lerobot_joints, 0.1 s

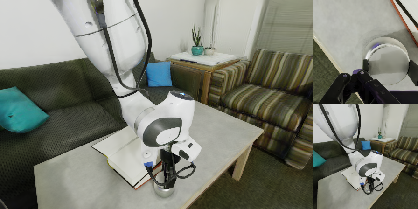R joints -15 80 4 -78 0 154 28, 586 -115 59, -9 9 -99, 70 71 0, 64. Camera 275 -344 574, 67 58 -46, 65 -76 -1
{"j1.pos": -15.0, "j2.pos": 80.4, "j3.pos": 3.6, "j4.pos": -78.5, "j5.pos": 0.3, "j6.pos": 154.2, "j7.pos": 28.3, "grip.pos": 71}

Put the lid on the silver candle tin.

{"j1.pos": -15.0, "j2.pos": 80.8, "j3.pos": 3.6, "j4.pos": -78.0, "j5.pos": 0.4, "j6.pos": 154.3, "j7.pos": 28.3, "grip.pos": 27}
